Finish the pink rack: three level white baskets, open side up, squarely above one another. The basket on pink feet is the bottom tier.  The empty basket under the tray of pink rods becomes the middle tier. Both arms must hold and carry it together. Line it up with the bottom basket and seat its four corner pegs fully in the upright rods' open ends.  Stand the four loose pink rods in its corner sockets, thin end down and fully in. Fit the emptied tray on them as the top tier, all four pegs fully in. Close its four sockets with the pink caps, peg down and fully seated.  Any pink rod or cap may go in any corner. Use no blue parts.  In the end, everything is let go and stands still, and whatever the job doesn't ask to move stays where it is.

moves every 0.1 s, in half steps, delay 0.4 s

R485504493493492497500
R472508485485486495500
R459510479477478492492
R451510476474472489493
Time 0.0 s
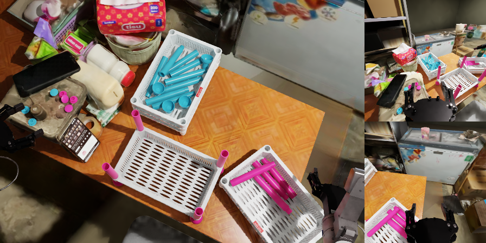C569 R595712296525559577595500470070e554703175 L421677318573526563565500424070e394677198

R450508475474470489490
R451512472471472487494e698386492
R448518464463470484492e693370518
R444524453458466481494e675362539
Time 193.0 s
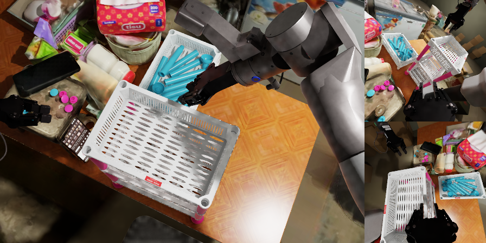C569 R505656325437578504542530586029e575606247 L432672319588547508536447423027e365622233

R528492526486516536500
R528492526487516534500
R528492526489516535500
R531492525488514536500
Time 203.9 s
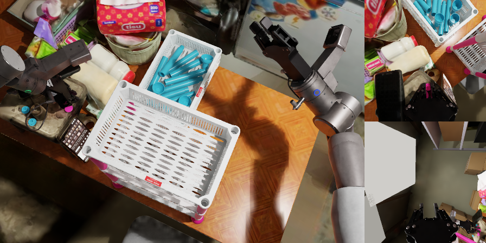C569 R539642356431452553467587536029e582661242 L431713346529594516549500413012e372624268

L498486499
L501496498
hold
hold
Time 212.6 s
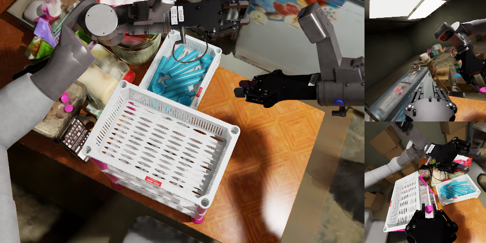C569 R529652324417552520545542579020e599627232 L534637358600497505506532406025e409658299

R496506465514490464490
R495504467513490466490
R496502479509494480490
R499508488506498487490
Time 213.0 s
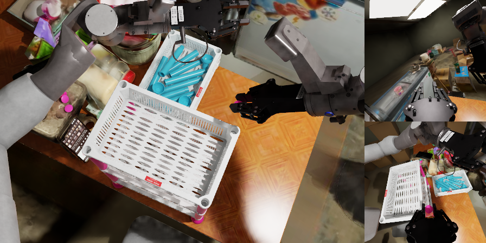C569 R528654317431569520548523585020e600621229 L534637358600497505506532406025e409658299

R503516493502498490490
R500518489502498490490
R500516491503498493490
R500514491503498493490
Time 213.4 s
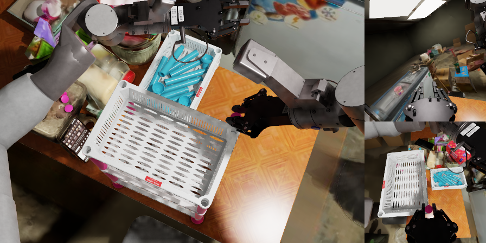C569 R527655312443579522546508589020e601616227 L534637358600497505506532406025e409658299

R502514495503498493490e501486494
R501514494501498494490e499484493
R502508495
hold
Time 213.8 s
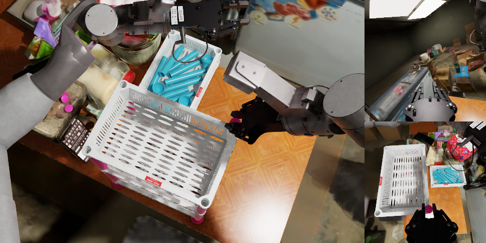C569 R527658310448582523545503589020e601615226 L534637358600497505506532406025e409658299

hold
hold
hold
R503502497503500499490
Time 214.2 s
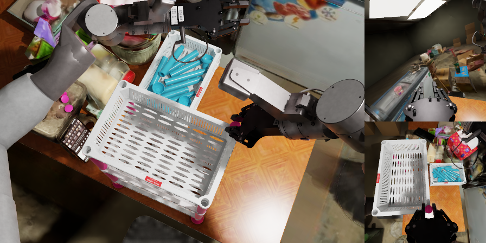C569 R527660309451584523544501590020e601613226 L534637358600497505506532406025e409658299

R504506495
R504508495
R503510499
R500510500
R499508502
R497506501502500505490
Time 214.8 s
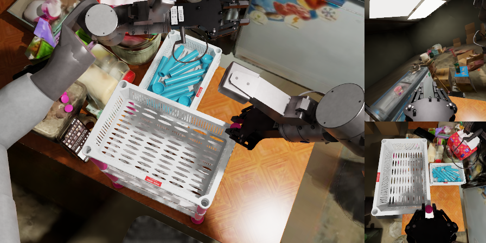C569 R527661309451584524544499590020e602614225 L534637358600497505506532406025e409658299

R497504503504500511490
R500502500508500517490
R503502499511500520490
R504504495508502521490
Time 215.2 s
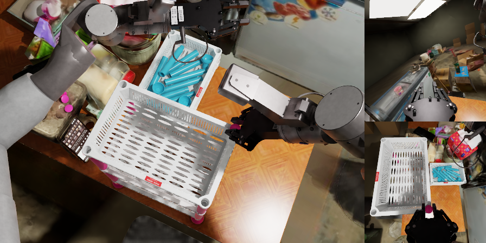C569 R527662309451583525544499590020e602615224 L534637358600497505506532406025e409658299

R504504495507502518490
R503504497504500511490
R503504499
hold
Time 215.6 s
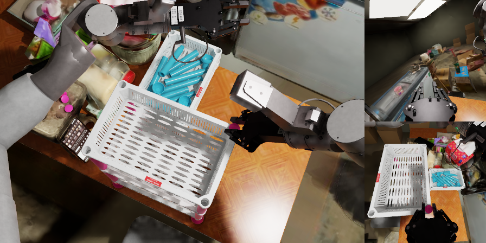C569 R527662309441575530544499590020e606620221 L534637358600497505506532406025e409658299

hold
hold
hold
R501502498
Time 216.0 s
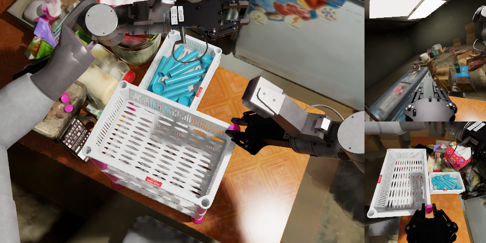C569 R527662309437570532544499590020e608623218 L534637358600497505506532406025e409658299

R502502496
R502502496500500500514
R502502496500500500511
R501502498500500500509
R499504497
R499504497
R499504497
R502494496
R504482495
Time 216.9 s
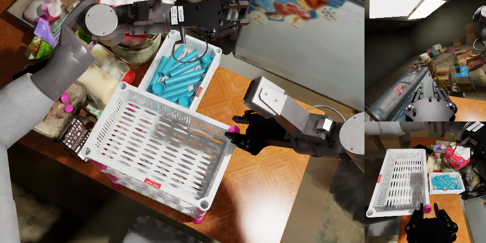C569 R527662309436570532544499590029e608624217 L534637358600497505506532406025e409658299

R506480507494502508500
R506482520492504518500
R508484532490506528500
R505486533485508533500
R507484538485508535500
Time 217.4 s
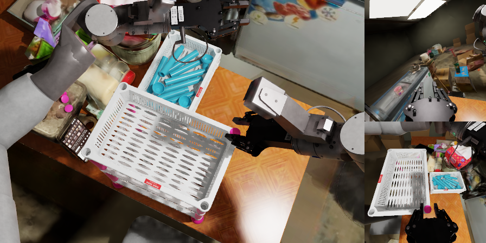C569 R528661308436570531544501590029e608624217 L534637358600497505506532406025e409658299

R507484538485508535500
R507484538484508537500
R507486538486508537500e487540525
R507486538486508536500e487542525
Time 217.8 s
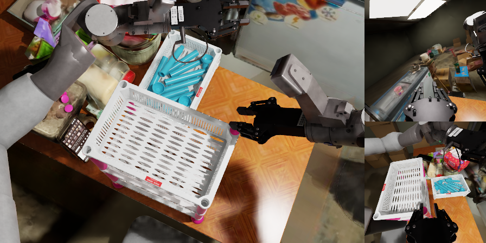C569 R529658313424559528546518587029e607627220 L534637358600497505506532406025e409658299

R507486538485508535500
R507484538484508537500
R507484538484508537500
R507486538485508535500
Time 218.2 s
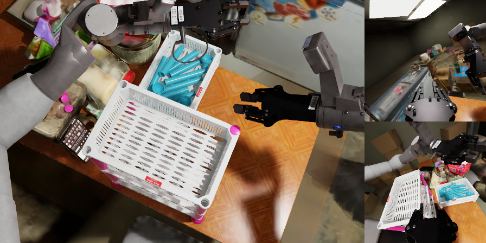C569 R531656320413542526543539582029e605633224 L534637358600497505506532406025e409658299

R507486538485508535500
R508486536485508535500
R508486536485508535500
R508484536484506537500
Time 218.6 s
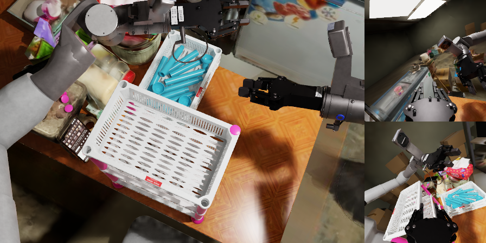C569 R532653327406522528535558574029e602639229 L534637358600497505506532406025e409658299

R507484538484506537500
R507486538485508535500e470540519
R508486536486508536500e470542517
R508484536486508537500
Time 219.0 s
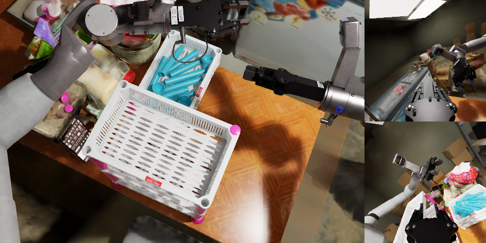C569 R534650334405502531523573565029e597645233 L534637358600497505506532406025e409658299

R507486538484508537500
R508484536484508537500
R510486537484508537500
R509488535485506533500
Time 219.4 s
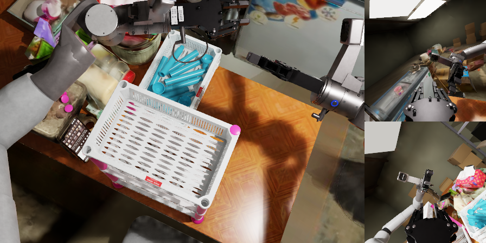C569 R536647341409482537506583555029e592652237 L534637358600497505506532406025e409658299

R505488528488506527500
R505488522492506523500
R504492511496502514500
R501494512496502509500
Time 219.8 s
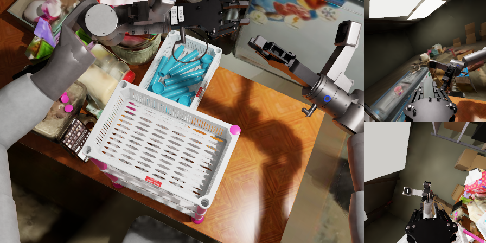C569 R537645349418465545487588545029e586657240 L534637358600497505506532406025e409658299

R504490515494504513500
R504490515495504515500
R502490514495502515500
R504492515493502515500
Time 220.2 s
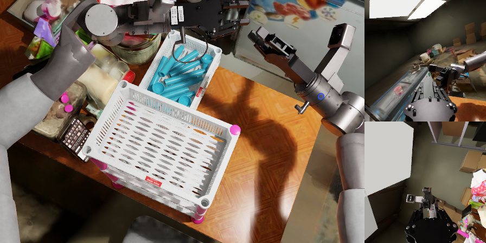C569 R538644352424458549477589540029e583661241 L534637358600497505506532406025e409658299

R502494510496502509500
R501496503
R500494500
R502494501
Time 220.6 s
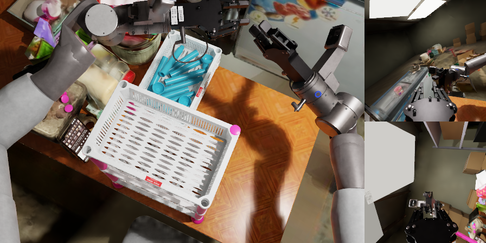C569 R539642355429453552469588537029e582662241 L534637358600497505506532406025e409658299

R504494502
R504494502
R504494502
R504494502
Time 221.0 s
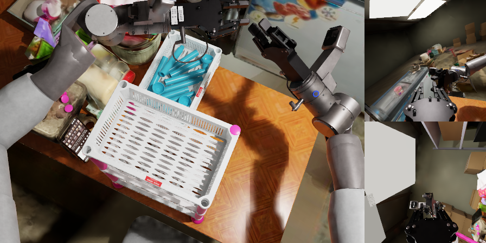C569 R539642356430452553467587536029e581663241 L534637358600497505506532406025e409658299

R501496503
hold
hold
hold
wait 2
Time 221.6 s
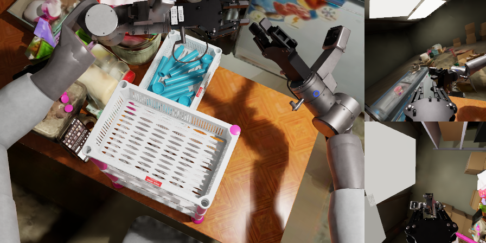C569 R539642356431452554467587536029e581663241 L534637358600497505506532406025e409658299

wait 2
L489512504499498502500e494502495
L458546516497496507500e472506483
L412592531493490516500e445508467
L367636539488486527500e418506448
L329664529486484537500e402494435
L302678512484484545500e394476422
L283676486485488554500e395454416
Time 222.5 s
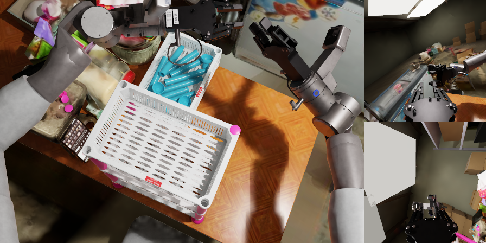C569 R539642356431451553467587536029e581663241 L529642359600500507506531405025e405658297

L275664463482492560500e407430419
L280638443481498562500e423408426
L294612428480502564500e444394440
L316582422481506562500e463390455
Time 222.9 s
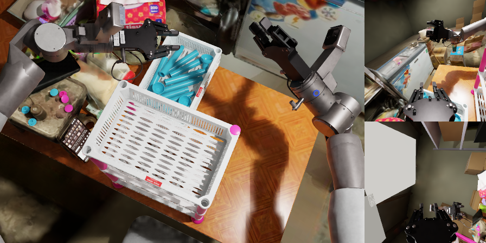C569 R539642356431451553467587536029e581663241 L495674363595528514508524403025e387655284

L345554424482510555500e483396470
L377532437483510547500e498410484
L410520447486510537500e506426496
L447514466489508524500e506454501
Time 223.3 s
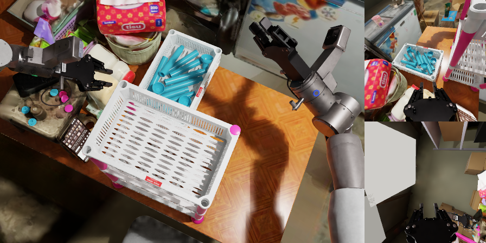C569 R539642356431451553467587536029e581663241 L453700351574566508499513401025e373639271

L480504487496504509500e504482502
L495502498
hold
hold
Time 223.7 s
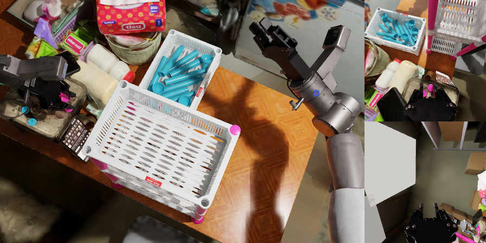C569 R539642356431451553467587536029e581663241 L431706340552585496491501400025e372623268

hold
L498510499
L499518497
L502524496
L502524496499498502500
L502516496
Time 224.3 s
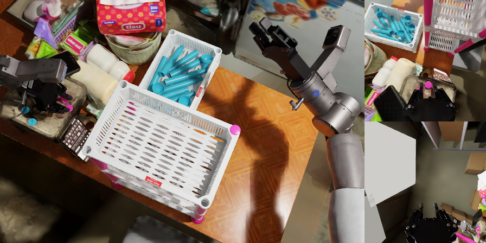C569 R539642356431451553467587536029e581663241 L429707339550586495490500401025e372621268

L502512496
L501514498
L501512498
L500506500e504494506
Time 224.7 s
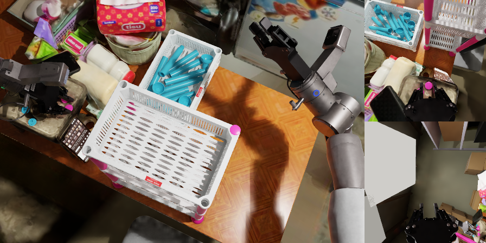C569 R539642356431451553467587536029e581663241 L429710339549587496490500400025e372623268

Le505492504
hold
hold
hold
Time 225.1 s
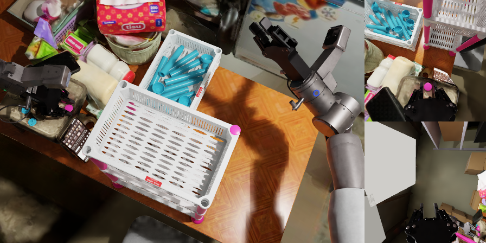C569 R539642356431451553467587536029e581663241 L429712338549587495490500400025e372624268

L502498501500500500474
L502498501500500500474
L500500500500500500481
L500502500500500500481
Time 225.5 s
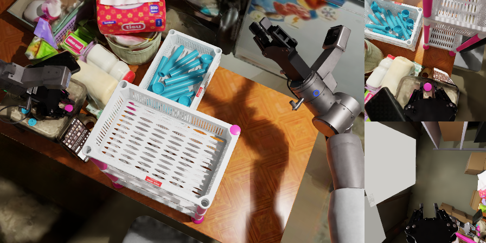C569 R539642356431451553467587536029e581663241 L429713338549587495490500400025e373623269

L500502500500500500481
L501490498
L501476498
L500468500
L500470500
L500476500
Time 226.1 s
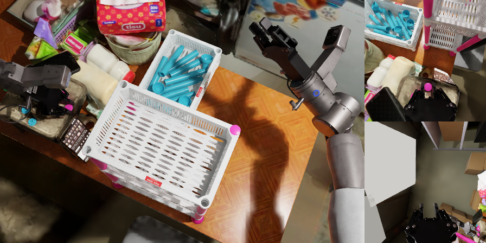C569 R539642356431451553467587536029e581663241 L429712338549587495491500400019e373622269

L499488497e505482502
Le505486502
L499502497
hold
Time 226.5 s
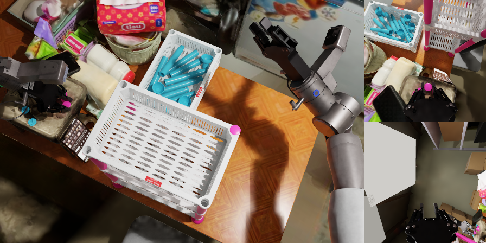C569 R539642356431451553467587536029e581663241 L429707338549587495490500400019e373619268

hold
hold
hold
L502498501e500500500
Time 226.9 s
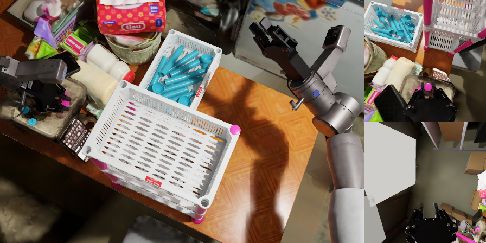C569 R539642356431451553467587536029e581663241 L429706338549587495490500400019e374616268

L506486507501498503490e503496503
L510470517502496505490e505488504
L518452523503496508490e510480507
L525438527502494510490e513474510
L537428525502492510490e515470511
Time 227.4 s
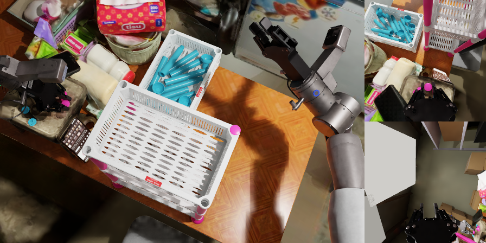C569 R539642356431451553467587536029e581663241 L430705338549587496491500400019e374616268

L549422524504494511490e518468513
L559418515504496511490e521468516
L569416507502496510490e525466518
L578416497502496510490e529468519
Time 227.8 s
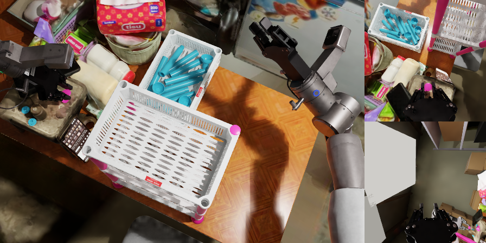C569 R539642356431451553467587536029e581663241 L433696343544590499496500400019e376612270

L583420486500498509490e530470522
L585428477499500506490e530472522
L584436469500500504490e530476522
L579444465500502504490e528480521
